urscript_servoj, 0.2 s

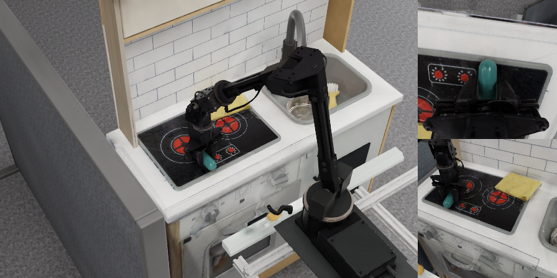R joints 22 15 29 3 47 12, 264 113 91, -2 -1 -100, -15 99 -1, 22. Camera -501 575 1108, 58 -36 -73, -53 -85 0
servoj([0.3812, 0.2607, 0.5036, 0.0552, 0.8219, 0.2125])
rq_move(142)

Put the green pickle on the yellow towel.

servoj([0.3731, 0.2045, 0.4933, 0.0436, 0.8512, 0.2053])
rq_move(191)
